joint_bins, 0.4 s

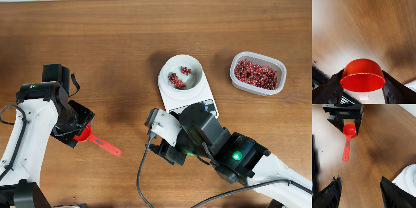R joints 48 70 46 -17 -15 -12, 207 50 183, 29 71 -64, 93 -38 -1, 55. L joints 4 86 61 -67 4 -55, 240 252 106, -4 -8 -100, 87 -50 1, 57. Camera 31 35 904, 34 1 -94, -1 -100 -2

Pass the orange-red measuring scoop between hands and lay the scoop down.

163 169 142 163 154 152 147 129 138 126 129 128 126 142
